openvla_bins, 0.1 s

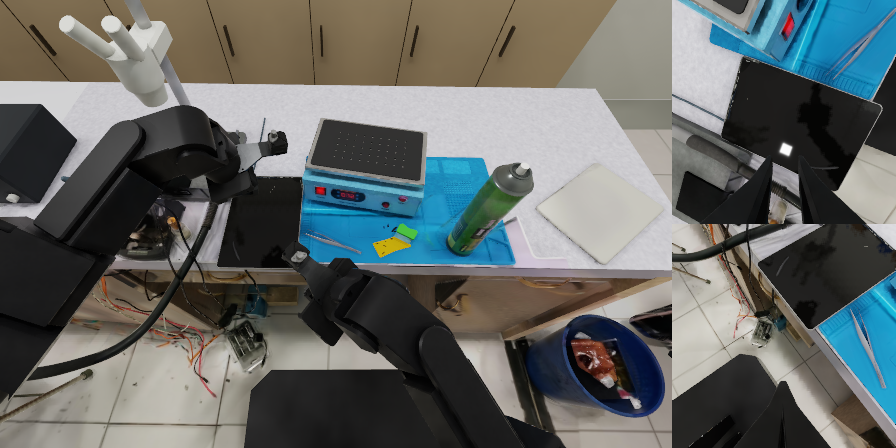R -40 108 475, -52 5 85, 59 -70 40, 0. L -154 -67 542, 19 24 95, 32 90 -29, 20. Base. Camera 587, 0 -50 -86

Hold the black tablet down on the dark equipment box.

128 128 128 128 128 128 0 128 128 128 128 128 128 51 132 129 128
